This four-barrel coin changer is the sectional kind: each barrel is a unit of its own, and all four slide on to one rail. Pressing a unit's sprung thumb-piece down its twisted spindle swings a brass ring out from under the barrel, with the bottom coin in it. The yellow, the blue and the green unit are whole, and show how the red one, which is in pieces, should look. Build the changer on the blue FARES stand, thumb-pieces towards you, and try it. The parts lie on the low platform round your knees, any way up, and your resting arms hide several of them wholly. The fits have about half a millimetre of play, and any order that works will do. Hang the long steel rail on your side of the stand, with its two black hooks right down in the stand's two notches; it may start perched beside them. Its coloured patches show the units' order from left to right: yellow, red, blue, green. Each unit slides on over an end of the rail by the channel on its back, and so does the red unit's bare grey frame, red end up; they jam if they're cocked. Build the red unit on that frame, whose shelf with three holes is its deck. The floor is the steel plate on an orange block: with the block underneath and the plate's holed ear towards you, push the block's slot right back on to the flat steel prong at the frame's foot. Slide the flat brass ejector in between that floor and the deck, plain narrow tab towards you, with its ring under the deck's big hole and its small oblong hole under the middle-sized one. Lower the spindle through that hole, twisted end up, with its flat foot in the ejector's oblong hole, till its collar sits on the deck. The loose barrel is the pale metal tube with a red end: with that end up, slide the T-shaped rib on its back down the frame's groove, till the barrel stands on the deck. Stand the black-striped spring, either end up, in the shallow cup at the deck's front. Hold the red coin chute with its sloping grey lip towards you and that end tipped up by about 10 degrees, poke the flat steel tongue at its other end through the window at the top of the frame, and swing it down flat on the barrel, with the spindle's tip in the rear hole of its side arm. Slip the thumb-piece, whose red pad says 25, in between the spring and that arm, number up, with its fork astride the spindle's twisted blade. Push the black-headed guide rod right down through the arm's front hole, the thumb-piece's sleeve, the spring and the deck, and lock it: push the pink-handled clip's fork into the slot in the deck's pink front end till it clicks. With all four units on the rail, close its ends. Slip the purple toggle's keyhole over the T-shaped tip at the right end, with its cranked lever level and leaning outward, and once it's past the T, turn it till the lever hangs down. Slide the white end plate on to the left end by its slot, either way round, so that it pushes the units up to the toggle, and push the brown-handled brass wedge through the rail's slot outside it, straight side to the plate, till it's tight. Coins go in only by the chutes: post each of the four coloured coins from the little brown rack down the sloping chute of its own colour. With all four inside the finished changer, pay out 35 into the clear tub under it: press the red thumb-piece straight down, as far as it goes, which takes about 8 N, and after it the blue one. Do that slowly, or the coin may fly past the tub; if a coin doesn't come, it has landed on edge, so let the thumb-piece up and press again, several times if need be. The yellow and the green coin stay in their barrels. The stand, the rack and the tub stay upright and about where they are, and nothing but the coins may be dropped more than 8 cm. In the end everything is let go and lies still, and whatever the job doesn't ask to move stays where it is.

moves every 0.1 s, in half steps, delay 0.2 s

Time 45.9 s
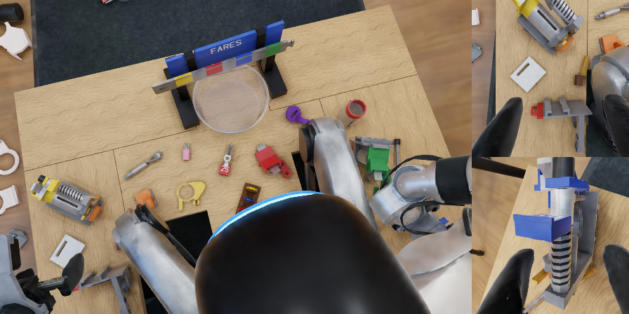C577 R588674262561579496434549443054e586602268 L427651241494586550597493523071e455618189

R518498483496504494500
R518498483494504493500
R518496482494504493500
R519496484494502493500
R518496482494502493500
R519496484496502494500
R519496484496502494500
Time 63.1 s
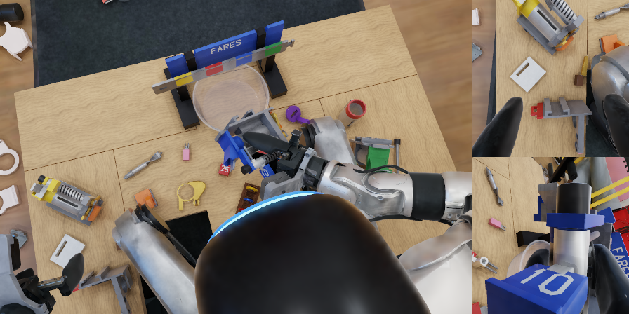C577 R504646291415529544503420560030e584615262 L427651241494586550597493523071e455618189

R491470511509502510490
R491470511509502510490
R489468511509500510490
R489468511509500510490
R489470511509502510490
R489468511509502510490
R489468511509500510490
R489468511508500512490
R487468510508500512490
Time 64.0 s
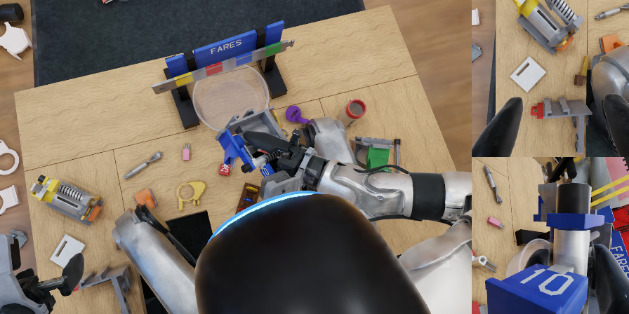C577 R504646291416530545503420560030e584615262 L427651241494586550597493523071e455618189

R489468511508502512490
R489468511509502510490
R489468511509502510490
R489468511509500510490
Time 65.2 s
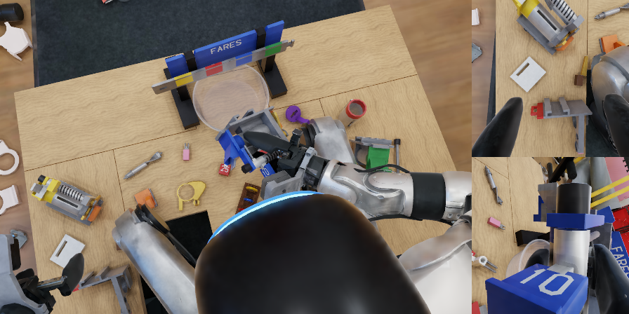C577 R504646291416530545503420560030e584615262 L427651241494586550597493523071e455618189

R488466508508500512490
R487466510508500512490
R490472509507500509490
R491476507507500509490 L500500500500500500509
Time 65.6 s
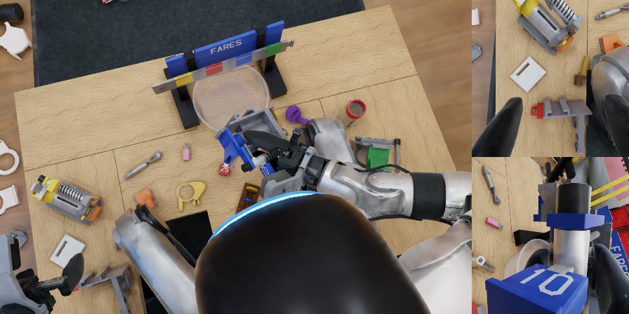C577 R504645292415528545505419559030e584615262 L427651241494586550597493523071e455618189

R491478505505500509490 L500500500500500500509
R491478505506500507490 L500500500500500500506
R493480506506500507490
R493480506506500507490
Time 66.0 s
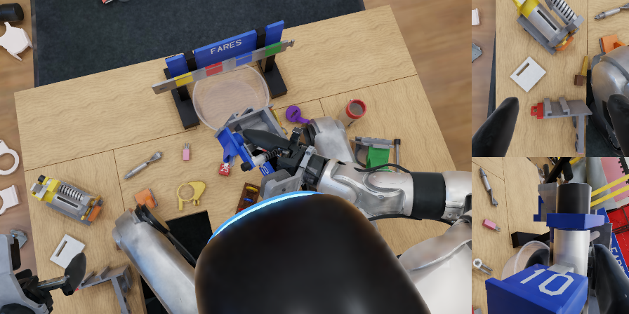C577 R504645292415528545505419559030e584615262 L427651241494586550597493523079e455618189

R491480505506500507490
R491480505506500507490
R491480505506500507490
R493480506506500507490
R493480506506500507490
R493480506506500507490
R493480506506500507490
R493480506506500507490
R493482506506500507490
R494486504
R496492500
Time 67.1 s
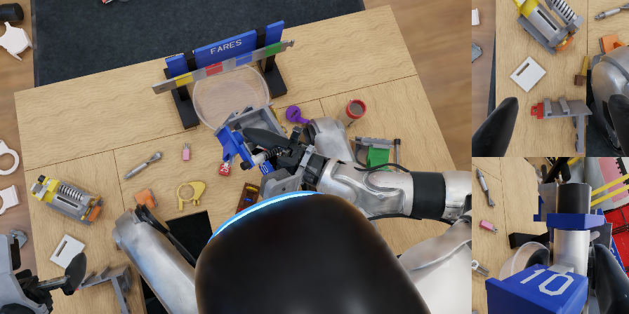C577 R503643292415525546507418557030e584615262 L427651241494586550597493523079e455618189

R497496501
R497496501
R497496501
R497496501
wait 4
L503502503500502500500e500500500
L511506511502506501500e502504501
L522514526506514500500e504508502
L535520542510520502500e507514505
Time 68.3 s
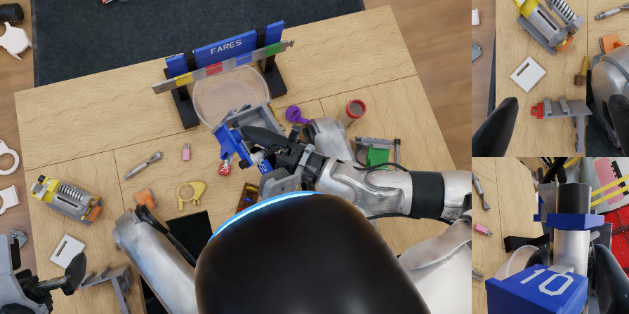C577 R503642292414524546508418557030e583615262 L427651241494586550597493523079e455619189

L549526559515526500500e508518507
L566524572522528498500e511522509
L582520585530530495500e513524510
L599510597538528492500e514528512
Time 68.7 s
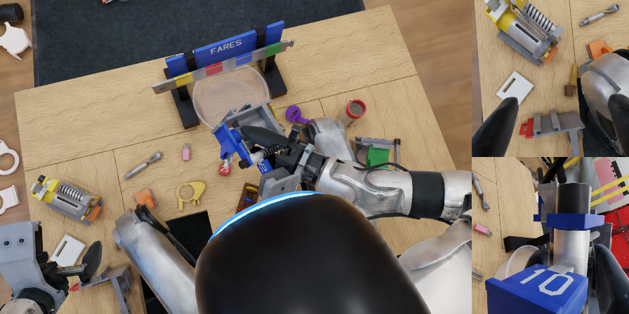C577 R503642292414524546508418556030e583616262 L436656251502581559599493507079e457622190

L613494605547524487500e515528515
L624478605551518480500e519530516
L629460602555512471500e520530519
L629444596555504462500e519530523
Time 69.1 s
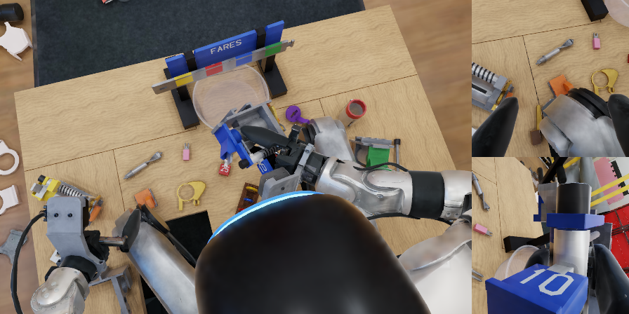C577 R503642292414524546508418556030e583616262 L453656269515562577599485493079e460627193

L624432583550494451500e521530524
L616426569543488442500e522528524
L602426557535482436500e522528524
L588434543525480433500e522524524
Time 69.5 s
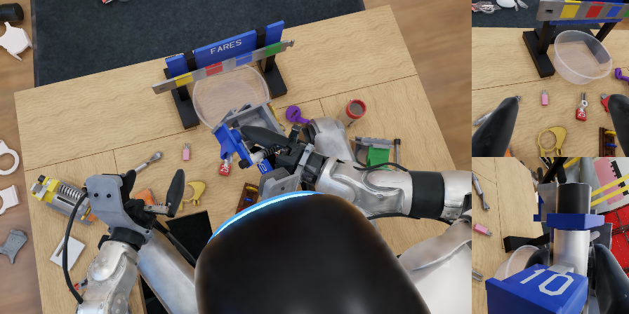C577 R503642292414524546508418556030e583616262 L472646283522533592592462492079e464632196

L576446531514480430500e523522522
L567460521503482430500e523520522
L563474515494484430500e521518522
L560486507487488436500e520516519
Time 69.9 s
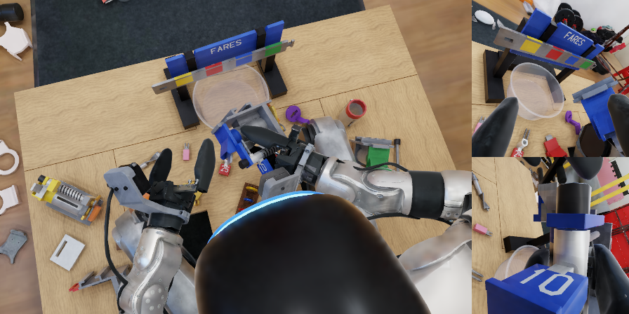C577 R503642292414524546508418556030e583616262 L482638288517519597575434499079e467635199

L556494501485492446500e517514518
L551498497486496455500e515510515
L545500497488500465500e513508512
L533496498493502475500e509506510
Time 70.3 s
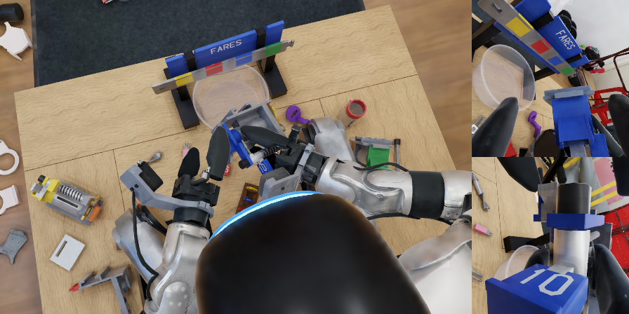C577 R503642292414524546508418556030e583616262 L490639289515523596548413513079e470638202

L524492499496504488500e506504507
L518490499500504494500
L517488501504504495500
L515488500504504495500
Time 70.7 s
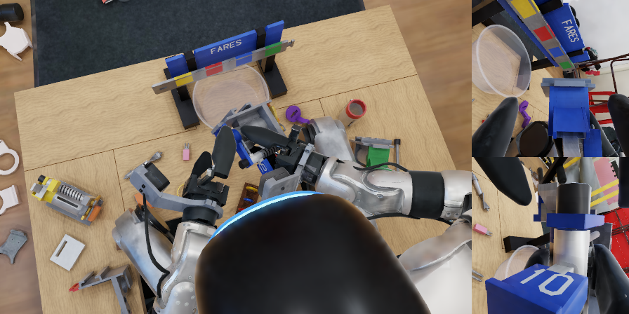C577 R503642292414524546508418556030e583616262 L492639289516526595542411517079e471638203

L515490500503504497500
L515490500503504497500
L515490500503504497500
L515490500503504497500
L515490500503504497500
L515490500503504497500
L515490500503504497500
L515490500503504497500
L511490500
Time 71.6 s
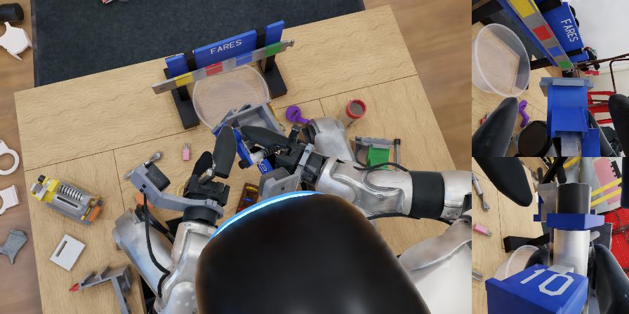C577 R503642292414524546508418556030e583616262 L493639289517525595541410516079e471638203

L506494500
L504496500
L504496500
L503496499
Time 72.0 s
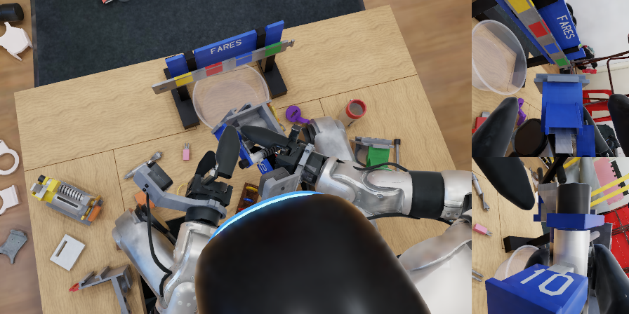C577 R503642292414524546508418556030e583616262 L494638289518525595541410516079e471638203

L502498501
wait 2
L505502515
L506504526
L508510529
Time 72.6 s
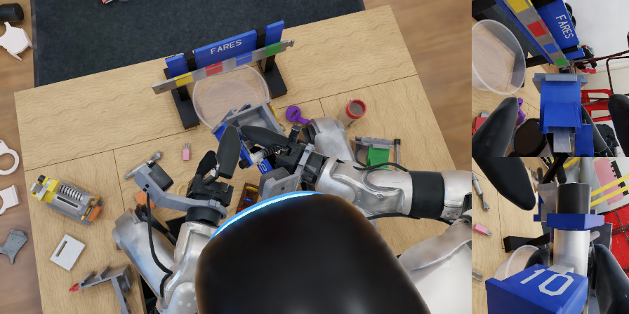C577 R503642292414524546508418556030e583616262 L494638290518523596541410514079e472639205

L506512518
L505512515
L505510515
L504508517498498499500
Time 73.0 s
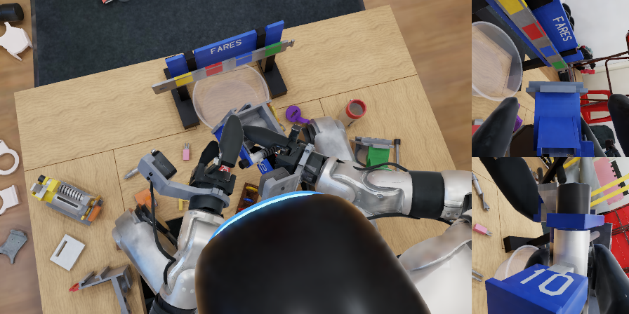C577 R503642292414524546508418556030e583616262 L495639294518523596541410514079e472640208

L502508516
L502506516
L502508516
L502506512
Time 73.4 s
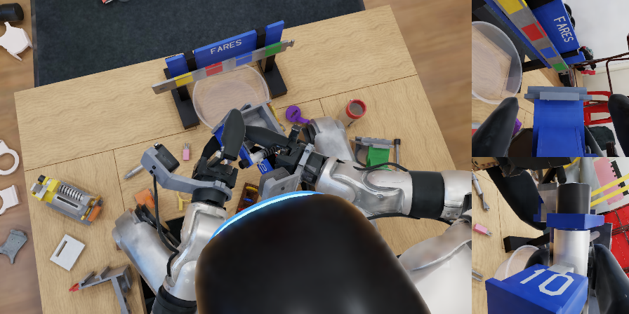C577 R503642292414524546508418556030e583616262 L495639296517524596541410515079e473640211

L501504507
hold
hold
hold
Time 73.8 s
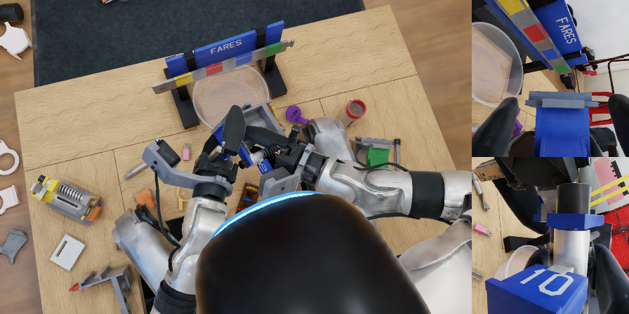C577 R503642292414524546508418556030e583616262 L496640298517524595541410516079e474640212

hold
L500500500500500500460
L500500500500500500460
L500500500500500500460
L503498499502502501460
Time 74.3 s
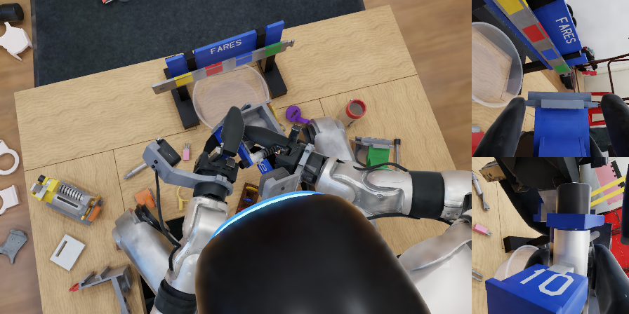C577 R503642292414523546508418556030e583616262 L495640298517525595541410516058e474640212

L503498499502502501460
L503498499503502499460
hold
hold
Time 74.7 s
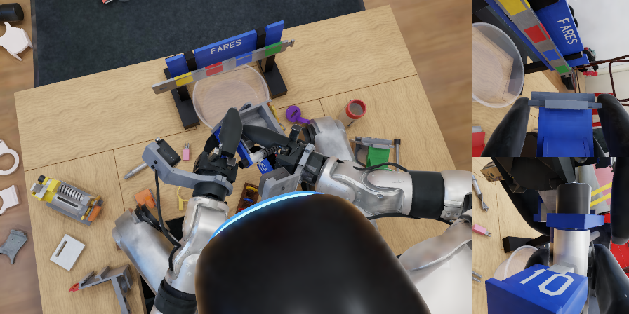C577 R503642292414523546508418556030e583616262 L495640298517525595541410516058e474640212

hold
hold
hold
L503496499
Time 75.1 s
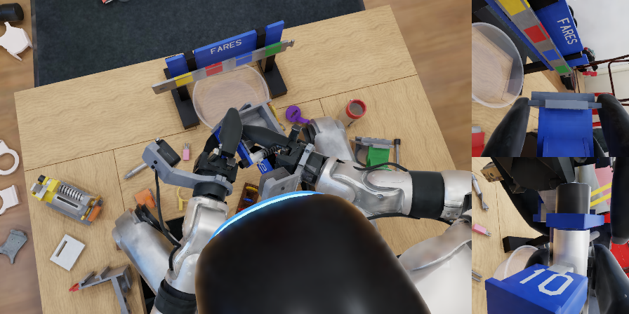C577 R503642292414523546508418556030e583616262 L495641298517524596540410516058e474640212

hold
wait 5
R500502500500500500516
R502502501501500498516
R502502501499500497513
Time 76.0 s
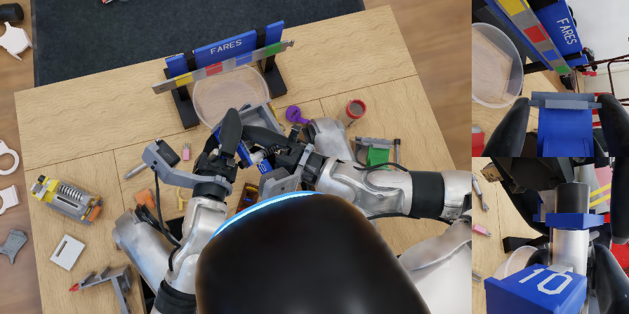C577 R503642292414523546508418556031e583615262 L495640298517524596541410515058e474640212

R502504501
R502504501
hold
hold
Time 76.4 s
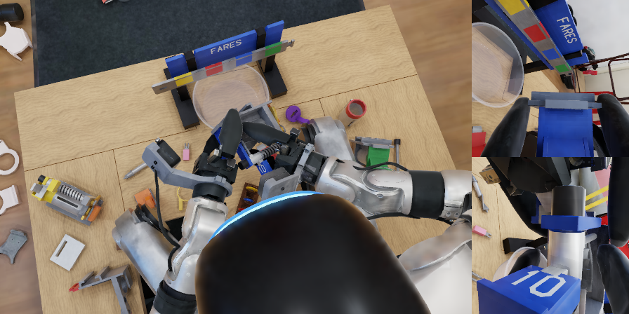C577 R502641292414523546508418556045e584615262 L495641298517524595541410515058e473640212

R516500493
R527496487
R530494484
R515494489
R513496490
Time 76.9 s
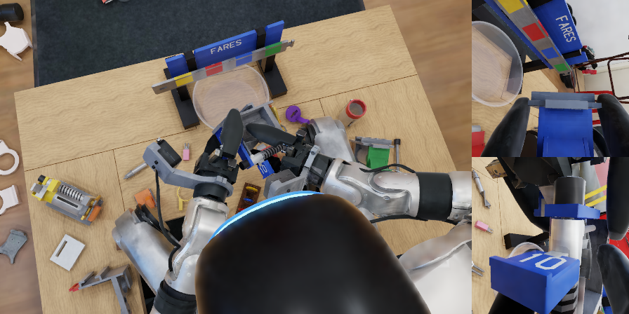C577 R506641291415524546507417556045e586613261 L496640298518524595541410515058e474640212

R515498491
R518500488
R515500489
R515500489
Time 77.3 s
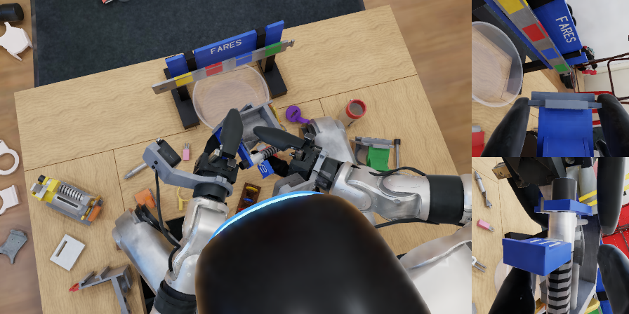C577 R509640289414523546508417555045e588610260 L496640298518524595541410515058e474640212

R517500490
R512500492
R506502496
R503504497
